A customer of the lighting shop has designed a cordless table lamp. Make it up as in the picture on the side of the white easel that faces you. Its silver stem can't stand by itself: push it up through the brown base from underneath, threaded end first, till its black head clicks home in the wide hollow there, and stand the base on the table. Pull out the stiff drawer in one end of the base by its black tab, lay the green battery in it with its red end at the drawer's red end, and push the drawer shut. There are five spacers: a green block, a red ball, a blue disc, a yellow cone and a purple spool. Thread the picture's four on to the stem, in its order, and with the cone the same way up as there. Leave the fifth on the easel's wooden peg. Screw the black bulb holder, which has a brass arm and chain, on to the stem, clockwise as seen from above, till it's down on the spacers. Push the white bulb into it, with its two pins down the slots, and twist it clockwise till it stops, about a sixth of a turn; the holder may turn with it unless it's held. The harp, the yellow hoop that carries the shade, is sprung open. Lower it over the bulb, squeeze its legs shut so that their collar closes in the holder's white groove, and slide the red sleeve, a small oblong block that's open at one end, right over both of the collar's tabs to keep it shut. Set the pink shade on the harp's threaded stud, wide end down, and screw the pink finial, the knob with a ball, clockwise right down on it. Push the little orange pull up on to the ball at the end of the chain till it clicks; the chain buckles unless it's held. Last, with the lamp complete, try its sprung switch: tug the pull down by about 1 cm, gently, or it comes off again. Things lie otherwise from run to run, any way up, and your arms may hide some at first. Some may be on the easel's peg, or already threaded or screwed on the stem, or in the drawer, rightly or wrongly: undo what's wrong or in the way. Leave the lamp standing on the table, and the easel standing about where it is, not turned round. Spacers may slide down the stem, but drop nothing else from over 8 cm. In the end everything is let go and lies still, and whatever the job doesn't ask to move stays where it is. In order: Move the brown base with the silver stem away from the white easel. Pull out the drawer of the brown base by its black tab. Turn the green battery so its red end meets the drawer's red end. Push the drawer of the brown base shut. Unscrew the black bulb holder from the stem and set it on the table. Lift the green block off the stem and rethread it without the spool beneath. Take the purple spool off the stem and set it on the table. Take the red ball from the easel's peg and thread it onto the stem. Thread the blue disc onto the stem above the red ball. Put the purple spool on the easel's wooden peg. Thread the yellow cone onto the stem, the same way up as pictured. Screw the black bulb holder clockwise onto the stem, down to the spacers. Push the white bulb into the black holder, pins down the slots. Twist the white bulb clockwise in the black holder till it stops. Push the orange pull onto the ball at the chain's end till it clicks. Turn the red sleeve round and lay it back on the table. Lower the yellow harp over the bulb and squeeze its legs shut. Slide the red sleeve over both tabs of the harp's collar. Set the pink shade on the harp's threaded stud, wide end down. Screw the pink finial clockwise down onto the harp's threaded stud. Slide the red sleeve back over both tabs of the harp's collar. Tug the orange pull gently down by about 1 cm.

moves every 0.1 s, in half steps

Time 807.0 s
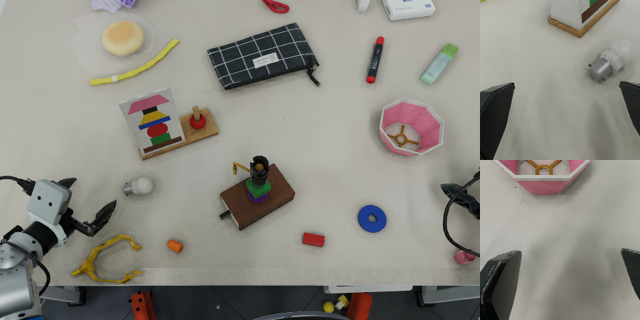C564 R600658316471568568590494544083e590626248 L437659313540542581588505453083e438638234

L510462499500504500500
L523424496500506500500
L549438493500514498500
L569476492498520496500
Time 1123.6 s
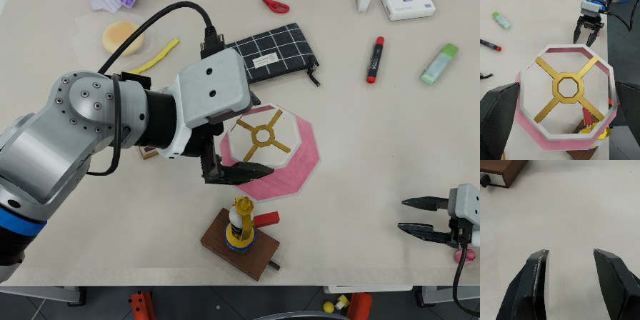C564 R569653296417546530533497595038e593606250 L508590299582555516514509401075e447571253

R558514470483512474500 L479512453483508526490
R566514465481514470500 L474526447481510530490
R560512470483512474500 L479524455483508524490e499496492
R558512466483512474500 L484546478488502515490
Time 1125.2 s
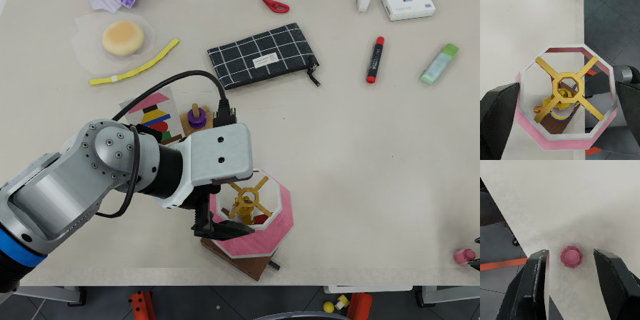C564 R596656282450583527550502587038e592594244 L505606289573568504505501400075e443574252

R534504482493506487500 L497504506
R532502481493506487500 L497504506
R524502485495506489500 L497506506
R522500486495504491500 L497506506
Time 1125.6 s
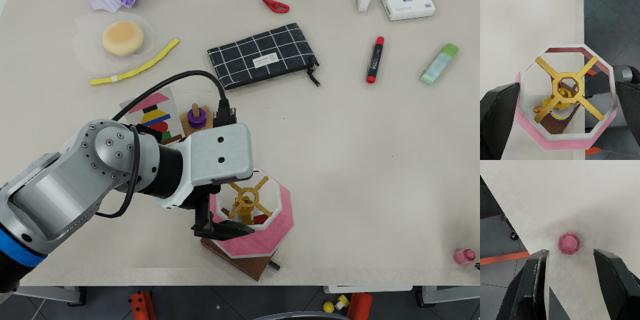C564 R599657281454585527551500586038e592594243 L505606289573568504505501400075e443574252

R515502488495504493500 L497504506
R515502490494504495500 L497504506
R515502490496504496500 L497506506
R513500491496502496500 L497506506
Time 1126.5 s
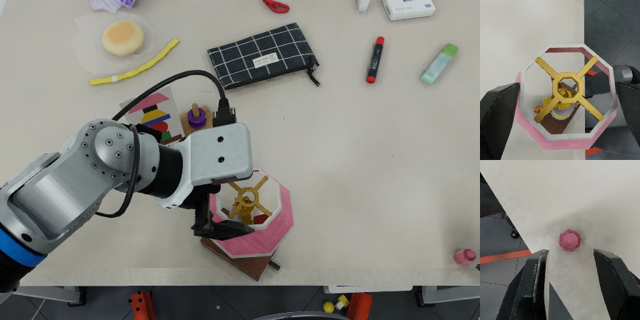C564 R599657280454585526551501586038e592594243 L505606289573568504505501400075e443574252

R513500493498504496500 L498506504
R513502491496504496500 L497506506
R513502491496504496500 L497504506
R513502491496504496500 L497504506
R513500491496504496500 L497504506
R511500491496502496500 L497506506
R511502491 L497506506
R513500491 L497504506
R513500491 L497504506
R513500491498504496500 L497506506
R513500493498504496500 L497506506
R513500493496504496500 L498506504
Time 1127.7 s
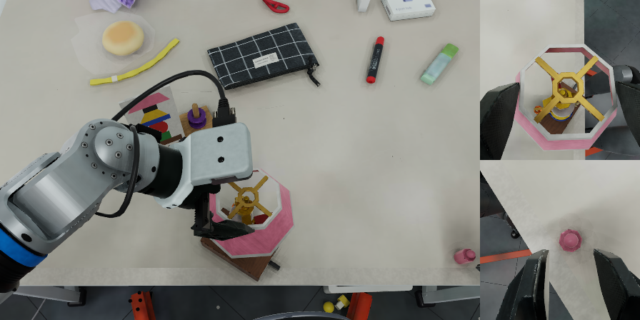C564 R599657280454585526551501586038e592594243 L505606289573568504505501400075e443574252

R513500493496504496500 L498506504
R513500493496504496500 L498506504
R513500493 L497504506
R511500493 L497504506
R511500493 L497504506
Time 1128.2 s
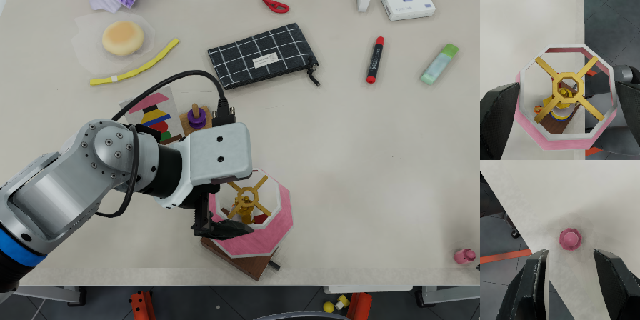C564 R599657280455585526552502586038e592594243 L504606289573568504505500400075e443575252

R511500493 L500504504
R513500493 L500504504
R513500493 L498504504
R513498493 L497512508
R513498493 L497518510
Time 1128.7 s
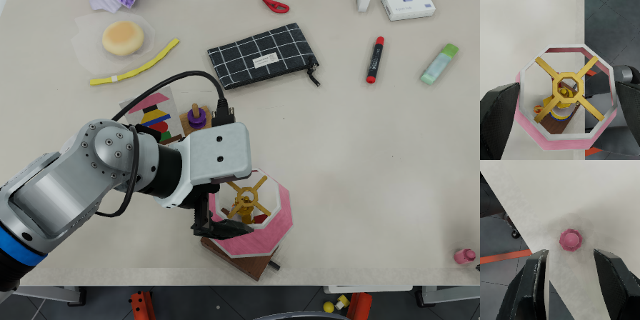C564 R599657280454585526552502586038e592594243 L504607289573568504506500400075e443575252

R513500493 L497520512
R513498493 L497516508
R513498493 L497516506
R513500493 L498518502
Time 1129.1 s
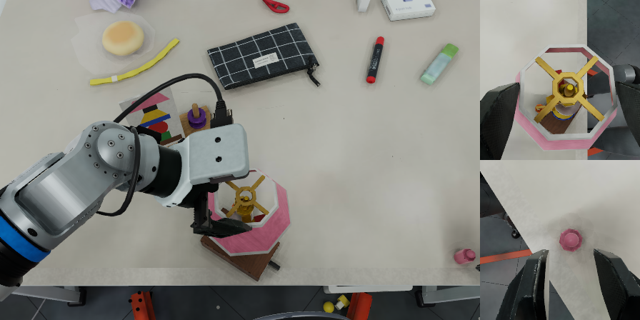C564 R599657280454585526552502586038e592594243 L504610290573568504506500400075e443576252

R513500493 L498520502
R513500493 L498516502
R513500493 L498510504
R513500493 L500506504
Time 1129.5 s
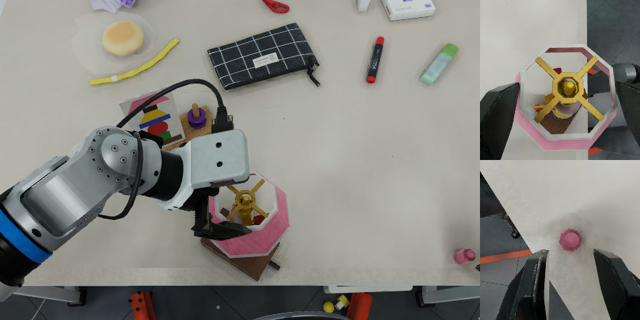C564 R599657280454585526552502586038e592594243 L504612290573569504506500400075e442576253

R513500493 L500504504
R513500493 L498504502
R511500493 L498504502
R509500495 L500504502
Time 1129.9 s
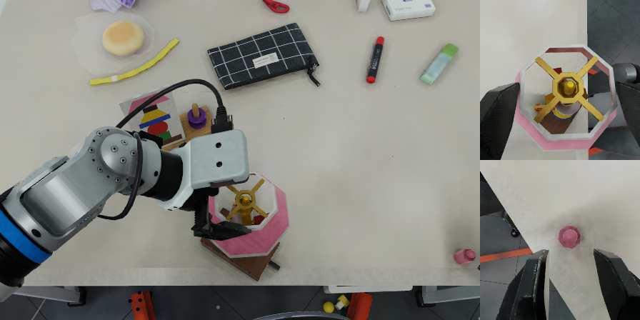C564 R600657280455586526552501585038e592594243 L504612290573568504506500400075e442577253

R507500495 L500504502
R504500496 L500504502
R504500496 L500504502
R504500496 L500504502
R502500496 L500504502
R504500496 L500504502
R502500496 L500504502
R502500496 L500504502
R502500496
R502500496
R502500496
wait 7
L500506498500502498490
L501510494
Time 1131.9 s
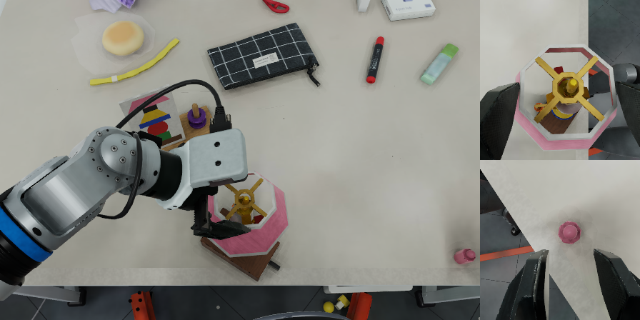C564 R600657279456586526553501585038e592594243 L504613290573568504506499400075e442577253

L503508494
L502510496
L500514498
L500512498
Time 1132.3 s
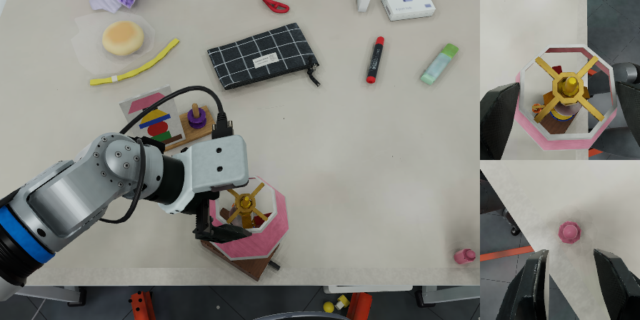C564 R600657279456586526553501585039e592594243 L504615290573568504506499400075e442578253

L500512498
L500514498
L498512498
L498506498
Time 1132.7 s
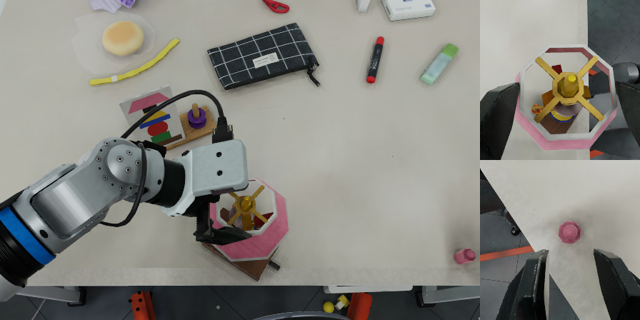C564 R600657279456586526553501585039e592594243 L504616290574568504505500400075e441578253

L498506498
L498506498
L498506498
L498506498
L498506498
L498504498
L498504498
L498504500
L498506498
L498506498
L498504500
L498504498
L498504500
L498504500
L498504500
L498504500
L498504500
L498504498
L498504500
L498504498
L498504498
L498504498
L498504498
L498504498
L498504498500502502514
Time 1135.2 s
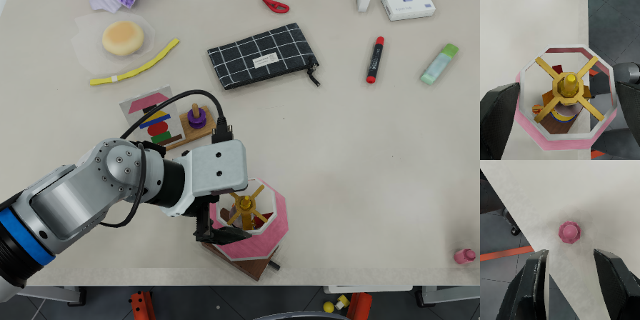C564 R600657279456586526553501585039e592594243 L504616290574567504505500400075e441578253

L498504498500502502509
L498504498500500500508
hold
L502498498
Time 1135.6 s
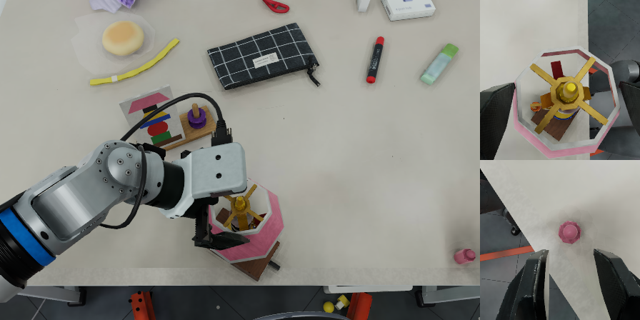C564 R600657279456586526553501585039e592594243 L503617289573568504505500400082e441579253

L502496500
L502494500
L502494500
L502494500
L502494500
L502494500
L502496500
L502496500
hold
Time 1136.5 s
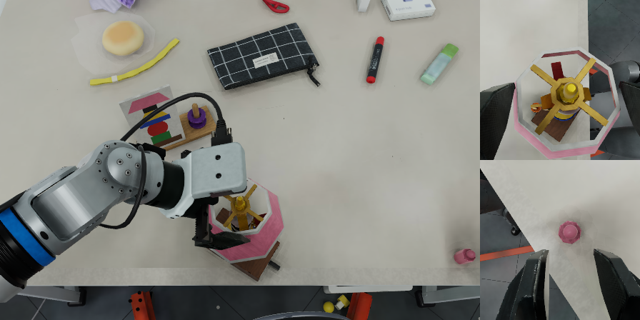C564 R600657279456586526553501585039e592593243 L504617290573568504505500400082e441579253

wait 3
R493514505500512500500 L484474498
R485526510502526500500 L466448496
R487524507500522502500 L468456498
R485526506500522502500 L460468502500496504500
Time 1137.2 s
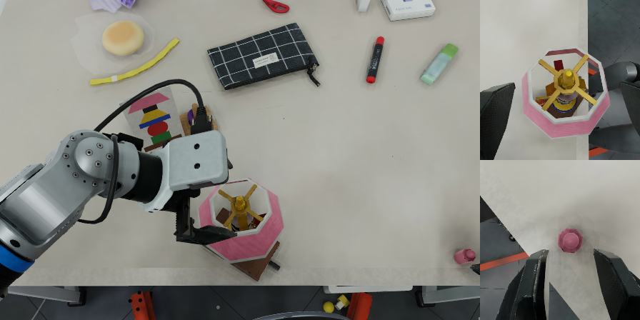C564 R599660280459586530560501580039e591593243 L500611290574567506506501400082e440578250

R485532510500524500500 L445472502498490504500
R481534510500520502500 L427480504500478504500
R485530510500510502500 L417498507498470504500
R491520509 L441510504498478504500
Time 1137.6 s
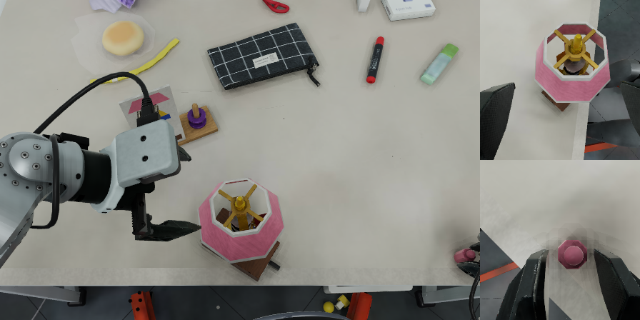C564 R596665282462586534568501573039e592593243 L487607291573567516520502402082e436580242

R493512505 L443514502497478506500
R500502504 L436514501497474506500
L448512500498478504500
R500500504500500500462 L476510499496490504500
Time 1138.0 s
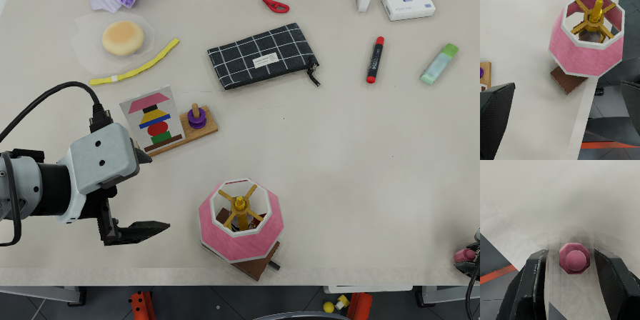C564 R596666282462586535569501573032e592594243 L477608291569568525532502405082e433583237

R498502504500500500462 L496508498
R498500504500500500476 L498506498
R498500504500500500480 L500504500
R498500504500500500480
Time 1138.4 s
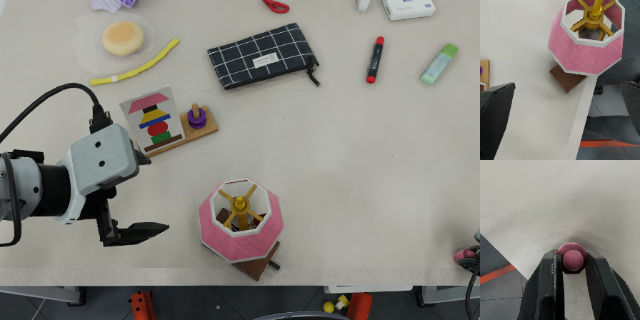C564 R596666282463586534569501572021e592594243 L477608291569568525533501405082e433583237

R498500504502500500480
R498476504 L500504500
R496456504 L500504500
R496446504 L500504500
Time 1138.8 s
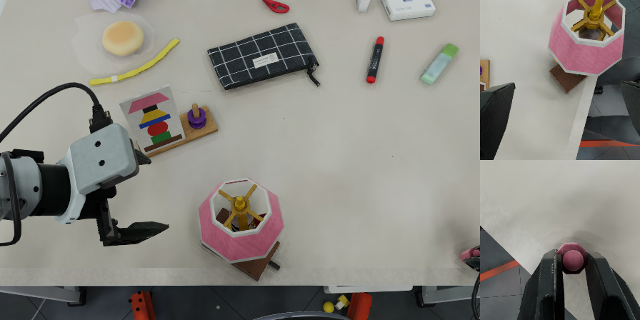C564 R597661282464587535569499572021e591591242 L477608291569568524533501405082e433583237

R491466507 L500504500
R491472507 L500504500
R491474505 L500504498
R495470506
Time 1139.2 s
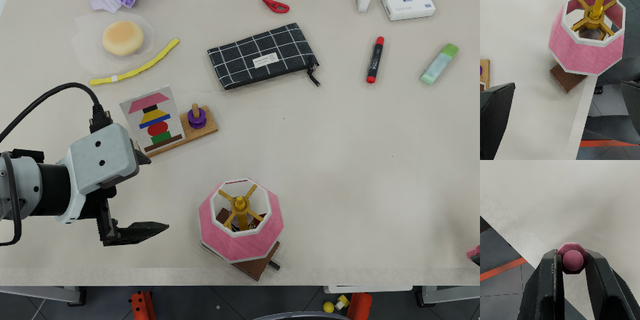C564 R597656282464587534569500572021e589588240 L477608291569568524533501405082e433583237

R493476507
R495478508
R495480508
R495480508
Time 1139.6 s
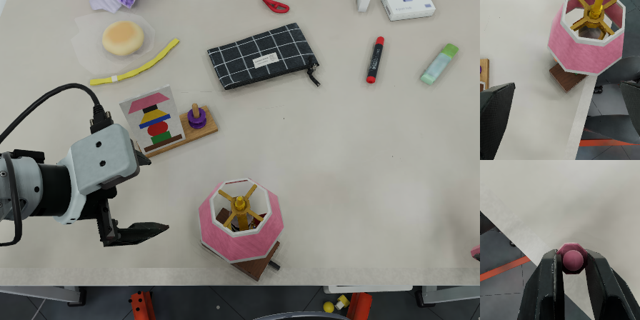C564 R597653282464587534569500572021e589586240 L477608291569569524533501405082e433583237

R495480508
R495484508
R495490508
R495494506
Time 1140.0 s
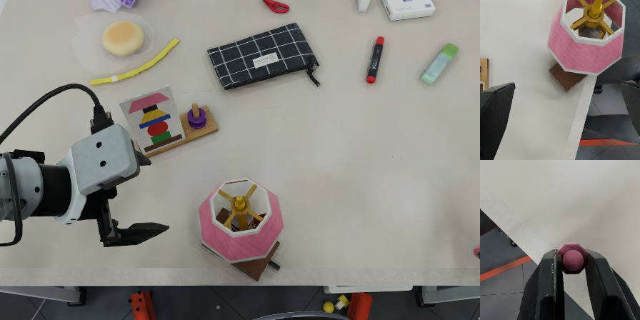C564 R597651282464587534569500572021e588585239 L477608291568569524533501405082e433583237

R495494506
R495494508
R495496506
R495496508
R495496508
R495496508
R495496506
R495496508
R497496508
R497496508
R497496508
R497498508
R497496508
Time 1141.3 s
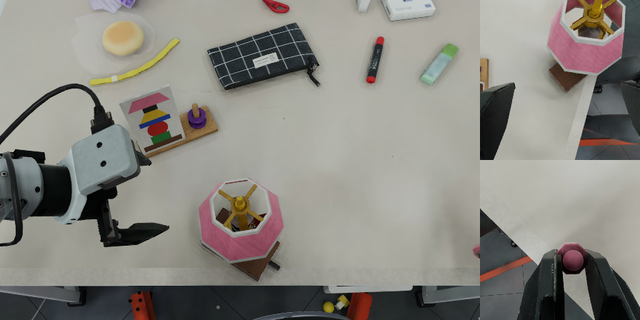C564 R596651282463587534569500572021e588585239 L477608291568569524532501405082e433583237

R497498506
R498498504
R498498504
R498498504
R498498504
R498498504
R498498504
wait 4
R474492515499488506490
R448486531499478510490
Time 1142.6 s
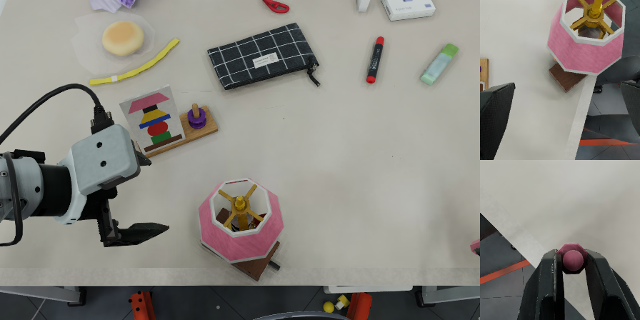C564 R594650284460585535567501574021e588585239 L477609291568569524532501405082e433583237

R438484535499474510490
R434482531499472510490
R430478529499472510490
R427476526499470508490
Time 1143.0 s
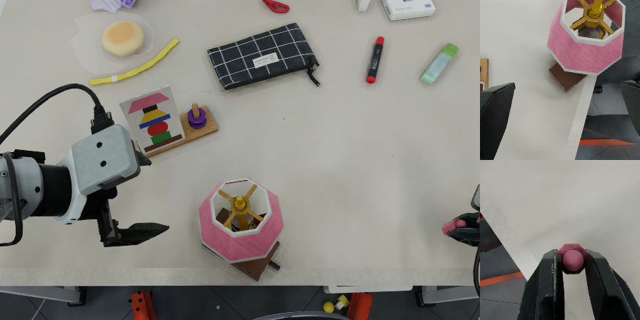C564 R582646290449582528555506584021e589587241 L477609291568569524532501405082e433583237

R426470518499472506490
R424464512502474504490
R423460508504474504490
R423458504506474505490
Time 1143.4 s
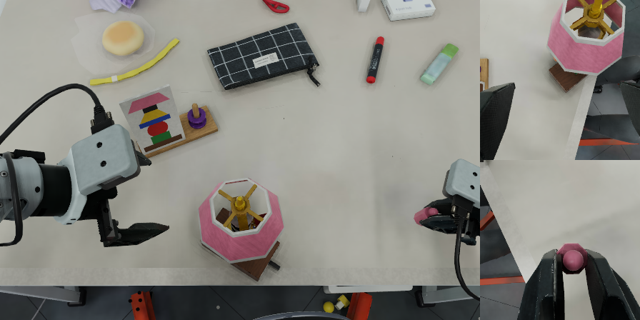C564 R570640293443579521542506591021e589588241 L477609291568569524532501405082e433583237

R424458500506474505490
R422458497506476503490
R410448494508472505490
R398440491511468505490
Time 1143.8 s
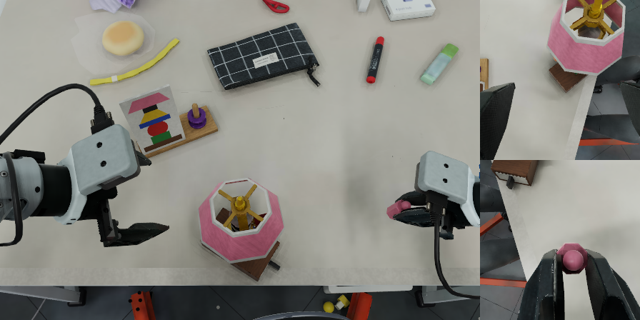C564 R556632292438577515527504596021e590589242 L477609291568569524532501405082e433583237

R391434486513466507490
R389432482515466508490
R392432478515466508490
R396434475517468506490
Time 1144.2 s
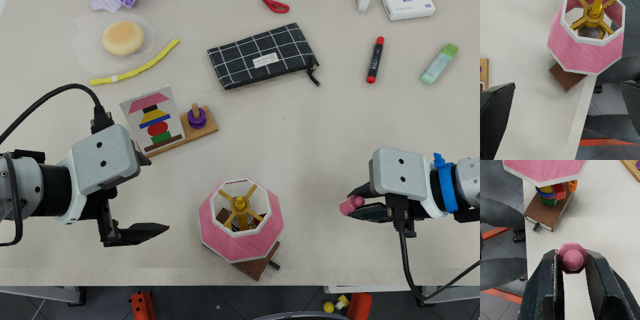C564 R536620289430571506505496600021e590595251 L477609291568569524532501405082e433583237

R402438473518470504490
R407442472517472506490
R416454479508476499490
R425466488499478488490
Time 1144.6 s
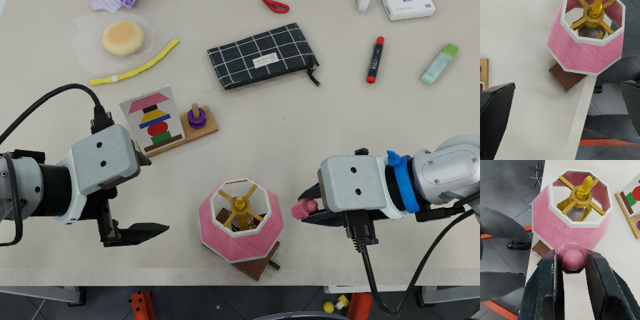C564 R519609285427569499485485598021e583596268 L477609291568569524532501405082e433583237

R442476500494486483490
R450484513490490479490
R458486519488492477490
R460486520490492477490
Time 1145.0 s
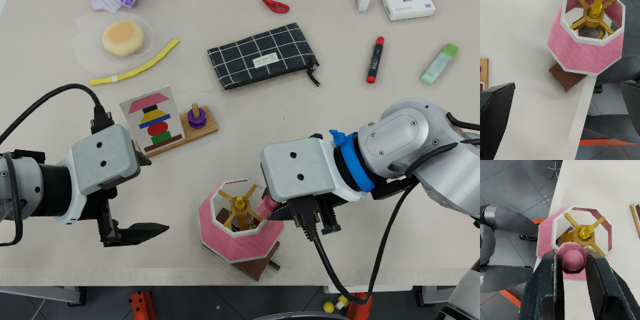C564 R509604285436576488474493596021e570588277 L477609291568569524532501405082e433583237

R476494519494498483490
R480494516497498488490
R481492512499496490490
R477490510499494490490
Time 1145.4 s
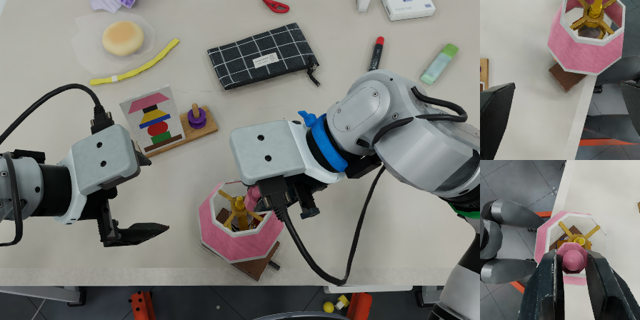C564 R505603286443580483471499596021e564584278 L477609291568569524532501405082e433583237

R479492510499496490490
R481492510501496490490e473470493
R483492508501496490490e475468491
R483494506499496492490
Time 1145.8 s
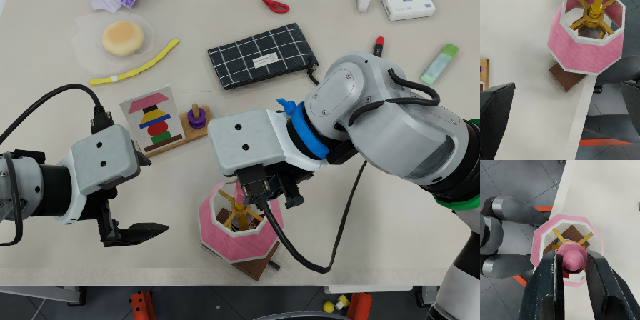C564 R503602288448583481469502595021e559579278 L477609291568569524532501405082e433583237

R483496504497496492490
R490496503
R494496503
R498496504
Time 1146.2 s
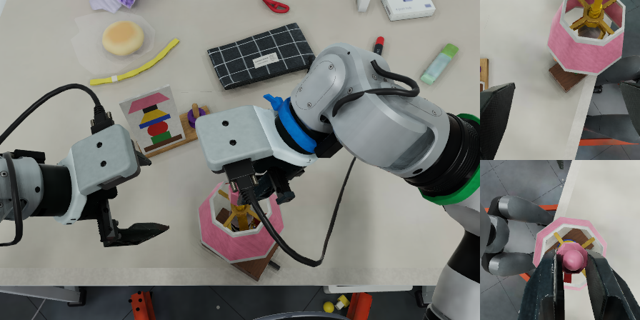C564 R501602288450584478468506594021e556578278 L477609291568569524532501405082e433583237

R498496504
R496496502
R496496502506498501490
R496496502
R496496502
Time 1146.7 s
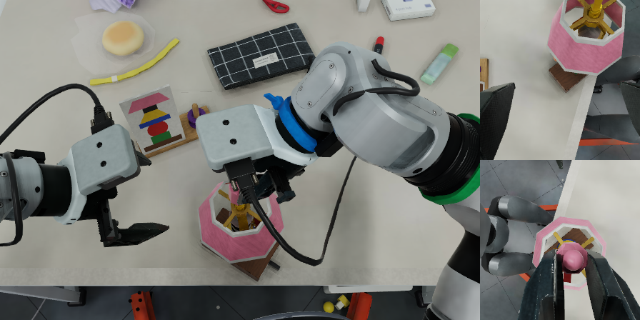C564 R501602288450584478467506594021e556578278 L477609291568569524532501405082e433583237

R496496500
R496496500
R498496500
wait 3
R498498502
hold
hold
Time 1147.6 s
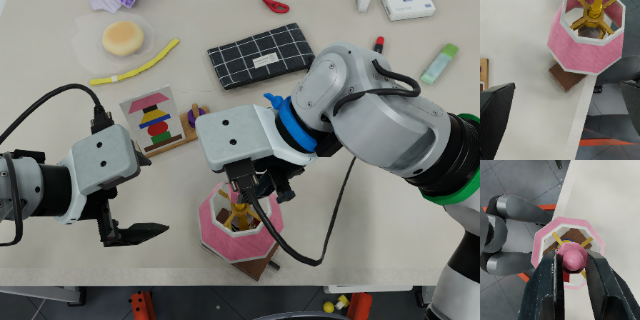C564 R501601288450584479467504594021e557578278 L477609291568569524532501405082e433583237

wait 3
R498512500498500500490
R500522500496500502490
R500524500496500504490
R502520498
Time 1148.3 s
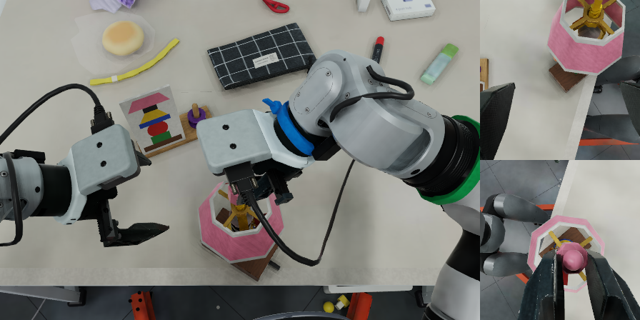C564 R501604289449584479467504594021e557580279 L477609291568569524532501405082e433583237

R500516498
R500516498
R500516496e508500497
R502518496e508498497
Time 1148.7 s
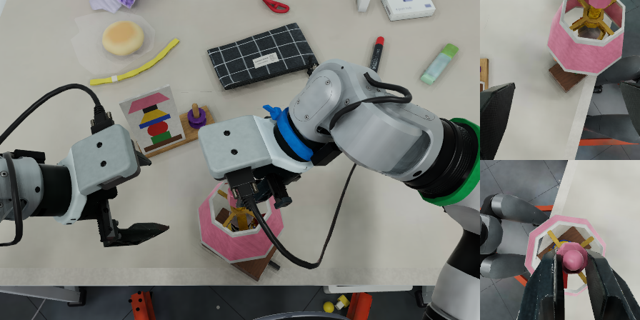C564 R501607289449583480467503594021e558581279 L477609291568569524532501405082e433583237

R502520496
R500516498
R502510498
R502506500
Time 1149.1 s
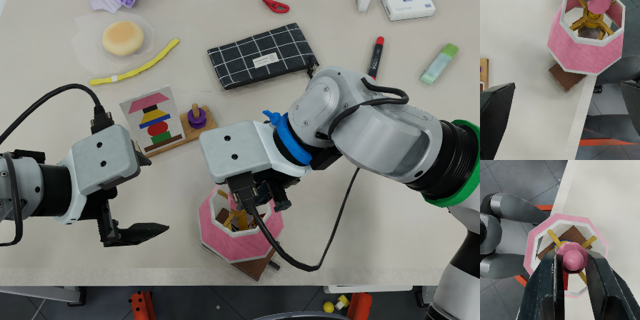C564 R501608288449583479467503594021e559581279 L477609291568569524532501405082e433583237

R502506498
R502504498
R502504498
R502504498
R502504498
R502504498
R502504500
R502504500
R502504500
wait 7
R500502500498502498516
R500502500498500498516
R500502500498500500513
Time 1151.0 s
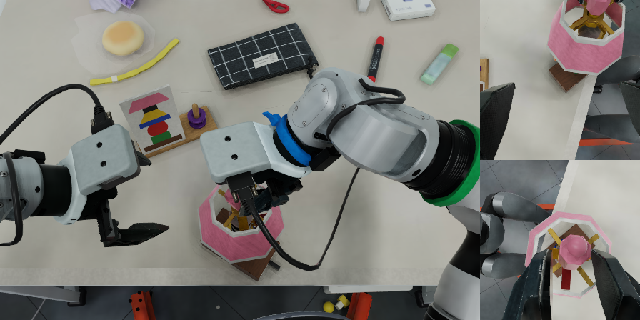C564 R501610288450584478468505594034e559582279 L477609291568569524532501405082e433583237

R498496502
R498494500
R498492500
R498492500
R498492500
R498492500
R498494500
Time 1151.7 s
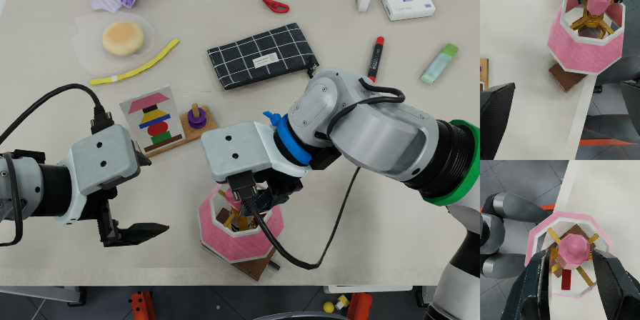C564 R501610288449583478468506594035e559582279 L477609291568569524532501405082e433583237

R498494500
R498496500
hold
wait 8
R510472503 L508498501503508510460
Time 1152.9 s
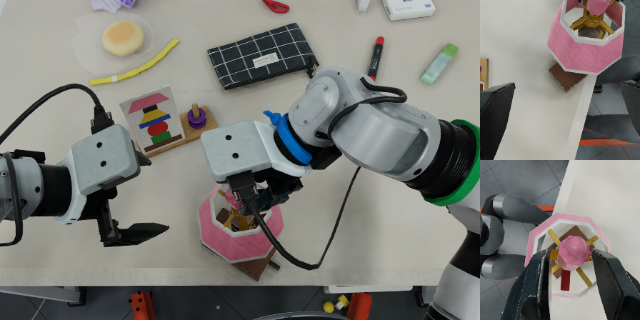C564 R501608288449583478467505594035e559581279 L477609291568569523532501405076e433582238

R521444506 L514498502504514521460
R525442511 L514496504506516523473
R532466522495504510533 L513496506505516525492
R537484528489504523533 L513498506505518529500
